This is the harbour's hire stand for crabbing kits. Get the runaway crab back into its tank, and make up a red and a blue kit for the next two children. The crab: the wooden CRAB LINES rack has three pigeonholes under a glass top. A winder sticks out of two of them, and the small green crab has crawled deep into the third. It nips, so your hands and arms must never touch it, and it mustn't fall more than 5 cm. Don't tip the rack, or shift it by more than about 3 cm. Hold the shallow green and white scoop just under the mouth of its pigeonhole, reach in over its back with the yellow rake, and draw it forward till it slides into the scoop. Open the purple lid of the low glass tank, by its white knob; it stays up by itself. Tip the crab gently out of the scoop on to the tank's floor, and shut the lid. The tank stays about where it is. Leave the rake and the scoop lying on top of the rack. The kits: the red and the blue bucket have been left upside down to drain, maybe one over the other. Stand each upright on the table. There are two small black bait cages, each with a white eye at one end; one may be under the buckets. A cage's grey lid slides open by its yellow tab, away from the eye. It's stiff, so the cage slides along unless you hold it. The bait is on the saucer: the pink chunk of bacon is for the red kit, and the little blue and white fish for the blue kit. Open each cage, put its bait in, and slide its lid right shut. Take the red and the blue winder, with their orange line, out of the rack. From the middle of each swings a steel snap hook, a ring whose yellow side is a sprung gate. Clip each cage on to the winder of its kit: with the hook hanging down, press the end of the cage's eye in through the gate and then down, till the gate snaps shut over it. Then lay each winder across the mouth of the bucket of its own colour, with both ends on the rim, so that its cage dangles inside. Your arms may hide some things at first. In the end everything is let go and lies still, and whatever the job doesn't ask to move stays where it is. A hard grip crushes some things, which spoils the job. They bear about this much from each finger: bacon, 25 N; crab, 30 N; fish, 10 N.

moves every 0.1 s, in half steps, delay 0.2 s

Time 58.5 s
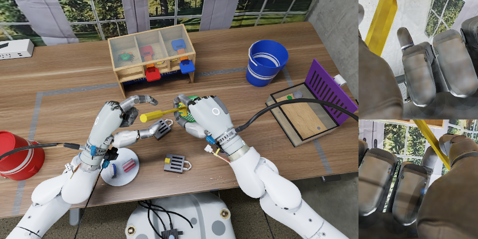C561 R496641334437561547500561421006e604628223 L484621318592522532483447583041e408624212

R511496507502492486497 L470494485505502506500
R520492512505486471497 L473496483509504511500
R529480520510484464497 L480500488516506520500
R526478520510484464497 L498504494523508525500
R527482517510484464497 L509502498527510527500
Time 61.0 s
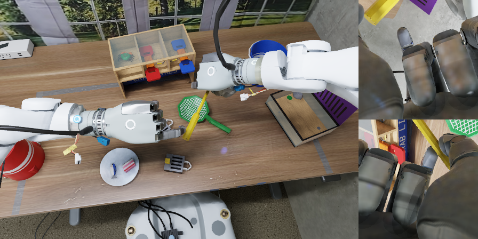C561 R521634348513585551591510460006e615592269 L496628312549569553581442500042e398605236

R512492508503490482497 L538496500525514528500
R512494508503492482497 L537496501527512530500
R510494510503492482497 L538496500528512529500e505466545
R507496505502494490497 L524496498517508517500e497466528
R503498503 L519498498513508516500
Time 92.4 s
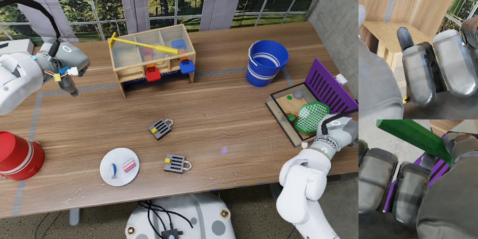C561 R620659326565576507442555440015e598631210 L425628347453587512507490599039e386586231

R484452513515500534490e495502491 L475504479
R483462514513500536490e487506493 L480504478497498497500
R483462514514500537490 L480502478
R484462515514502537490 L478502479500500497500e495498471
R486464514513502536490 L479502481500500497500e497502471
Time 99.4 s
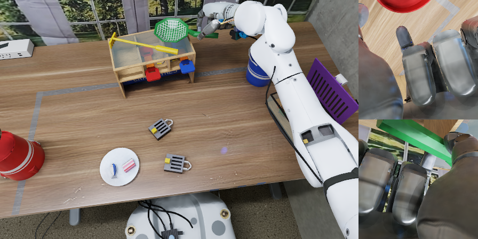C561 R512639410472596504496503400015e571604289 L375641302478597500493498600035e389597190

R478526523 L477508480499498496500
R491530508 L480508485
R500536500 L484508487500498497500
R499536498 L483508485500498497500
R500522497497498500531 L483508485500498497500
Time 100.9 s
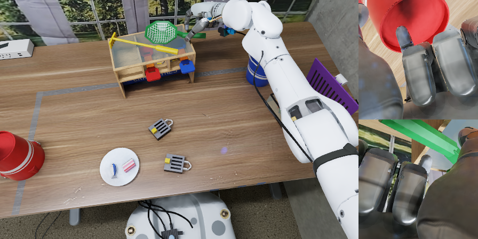C561 R506642414471596500501501400041e563594295 L366649294482598498490501599035e390598188

R501482502 L501502504
R501478502 L501502504
R501478502 L503502503
R501480502 L503502503
R500482500 L503502503
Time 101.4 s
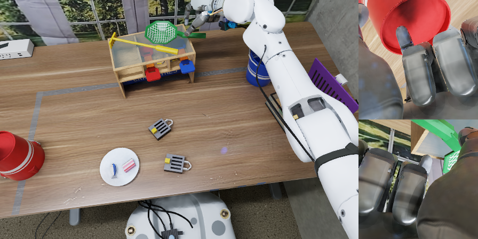C561 R506638415471596501501501400041e564593295 L366650294482598498490501599035e390599189

R500480500 L503502503
R498484501 L503502503
R501492502 L501500504
L501498504
L501498504
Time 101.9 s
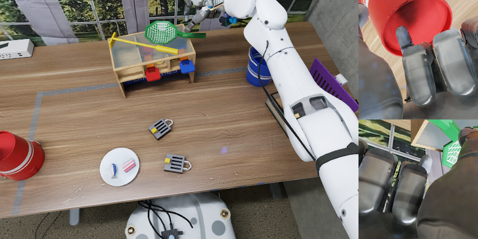C561 R506635415471596501501501400041e564593296 L366651294482598498490501599034e390599188

L504498505
L503498503
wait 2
R526500487501498494500
R554498475501494489500
R569496471503494488500
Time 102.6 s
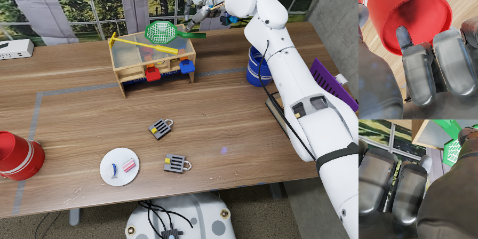C561 R507634414472596501502501400041e566594295 L366651294483598498490500600034e390599189

R545496479501496492500
R541496477501494492500
R551494471504492489500
R569494471504494486500
R542498479501496492500
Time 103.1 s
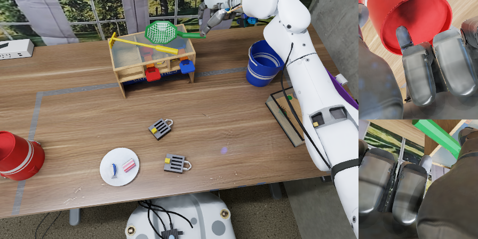C561 R522633407481598501507502400041e576598291 L366651294483598498490500600034e390599189

R539496479502494493505
R551494471502492490505
R570494469502494486500
R545496479502496490500
R542496479504496492500
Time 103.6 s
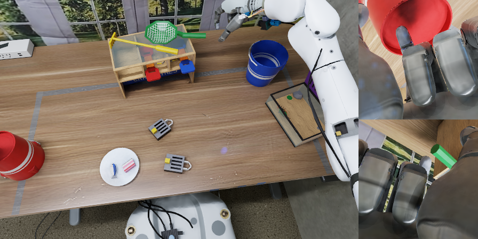C561 R536632401491600501512502401045e587600287 L366651294483598498490500600034e390599189

R553498470502494490500
R570496469502494486500
R545496479502494490500
R542496479502494490500e537490483
R553498473501494489500
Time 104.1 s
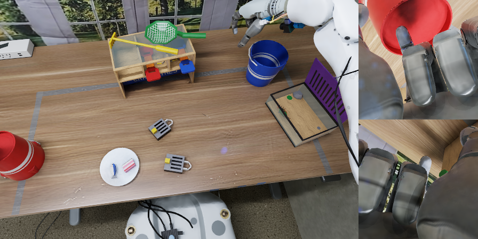C561 R549631395499600503517503401045e596600282 L366651294483598498490500600034e390599189

R569498471502494486500
R542500476501494492500
R547498478502494490506
R554496472501494489506
R569494471503494488500
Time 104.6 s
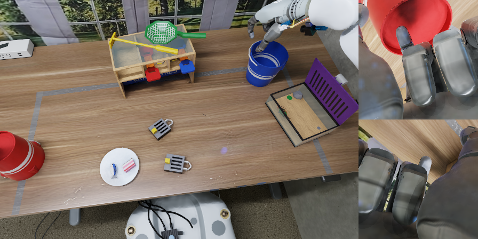C561 R561630388508600505523503403047e605598277 L366651294483598498490500600034e390599189

R545496479504496492500
R545498479502496490500
R554498472501494489500
R567494469503494488500e541470467
R545496479501496492500e530476476
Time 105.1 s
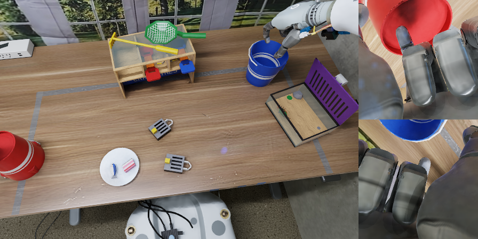C561 R575629382517598507527502404050e612595271 L366651294483598498490500600034e390599189

R547500478500494490500
R554502472501492489500
R572498468503494488500
R547498478501496492500
R544502478499496493505
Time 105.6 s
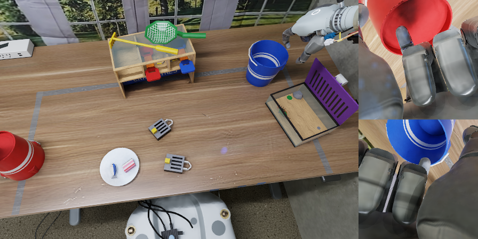C561 R590628375526596510533501405050e620589264 L366651294483598498490500600034e390599189

R556502473502496493505
R573502470501498492500
R548502477501498494500
R547506478e505510483
R557506472500498497500e504516479
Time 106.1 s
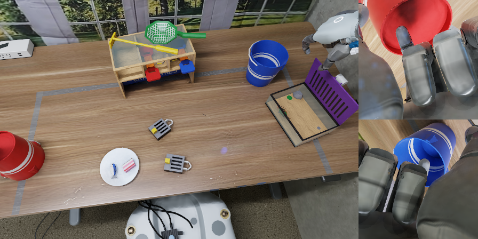C561 R602628370531594512535500406054e625585257 L366651294483598498490500600034e390599189

R567506469
R548500480
R542504482
R537506483e499514493
R539506484e497518497
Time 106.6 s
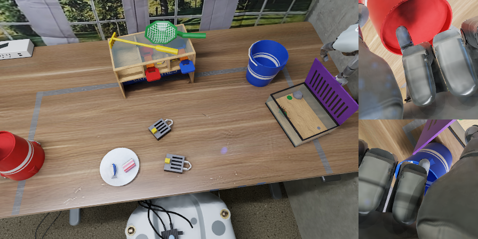C561 R613628364532594513537500407054e626586253 L366651294483598498490500600034e390599189

R527502489
R524500491
R519504492
R518504493
R515502493e497510503
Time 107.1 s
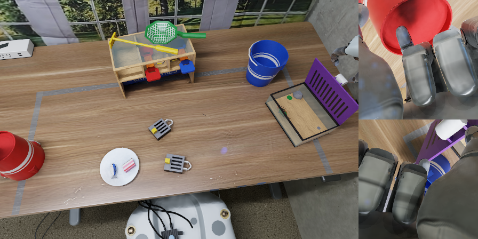C561 R620629361532594512536500407054e626587251 L366651294483598498490500600034e390599189

R515502493e495512504
R513500494
R512498498
R506500501
hold
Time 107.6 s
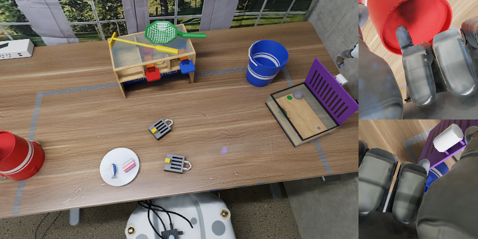C561 R624630359532594512536500407054e626588251 L366651294483598498490500600034e390599189

hold
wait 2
R472502513500502503500
R446502525498504507500
R425504532498504510500
R449502523499502506500
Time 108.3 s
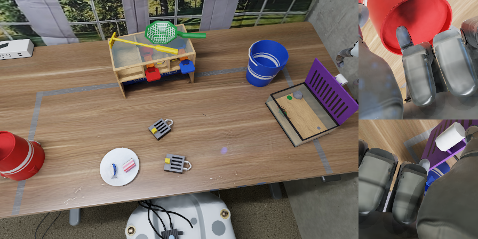C561 R619630361530595511535500406054e625589252 L366651294483598498490500600034e390599189

R448502521499502506500
R440500528498504507500
R425502532498504510500
R448500524499502506500
R449500523499502506500
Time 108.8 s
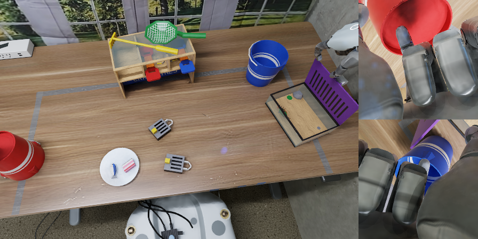C561 R605630368525596508531500405054e622593257 L366651294483598498490500600034e390599189

R440500528499504508500
R425502532498504510500
R449500523499502506500
R449498523499502506500e487500518
R441500529499504508500e483502524
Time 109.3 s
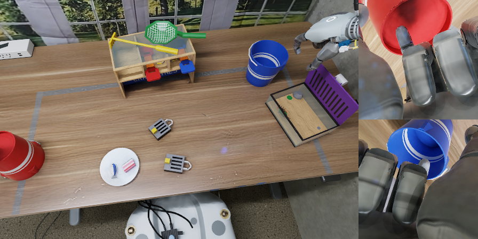C561 R592631374519598507528501404054e617596263 L366651294483598498490500600034e390599189

R427502530498504510500
R448502521498502507500
R448500521499502506496
R441500529499504508500
R427502530498504510500
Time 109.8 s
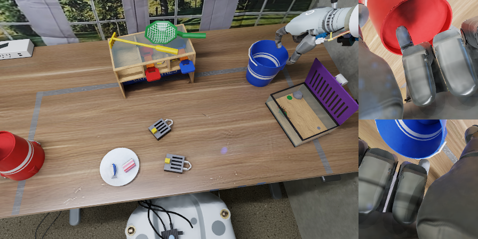C561 R580631381514599505524502403054e612598269 L366651294483598498490500600034e390599189

R451500522499504506500
R451500522499502506500e483496521
R440500528499504508500e477494526
R428502532498504510500
R448502521497502505500
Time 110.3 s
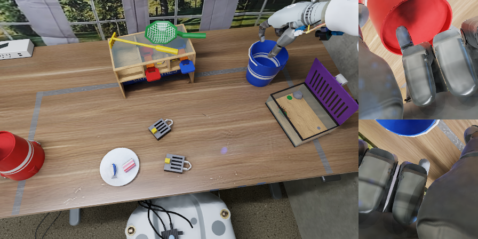C561 R565631387507600504520502402053e605599275 L366651294483598498490500600034e390599189

R451500522499502506500
R443500528499506508500
R427502530498504510500
R451502522498502507500
R452500523499504506500
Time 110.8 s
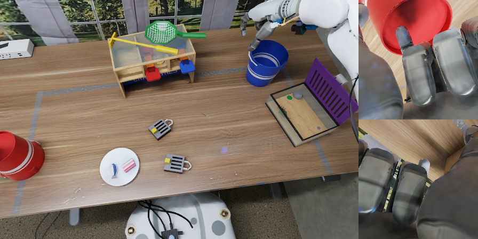C561 R551632394500600502517502401053e597599281 L366651294483598498490500600034e390599189

R444502529498506507500
R424502530498504510500
R451500522498502507500
R453502522498504507500
R444504527498506507500
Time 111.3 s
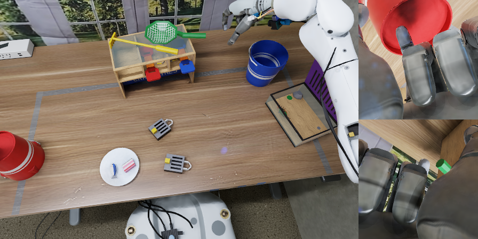C561 R537632400495600500514501401053e587599287 L366651294483598498490500600034e390599189

R427508530499504508500
R451506522499502506500
R455510521498504507500
R447512527498506507500
R433514528496504508500
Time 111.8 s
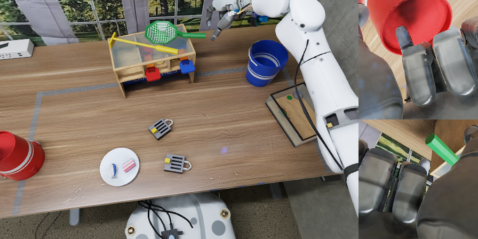C561 R525633406488599500509501400053e578596292 L366651294483598498490500600034e390599189

R452510520498502507500
R465508518498502504500
R467510516498504504500
R463508514
R473508511500502503500
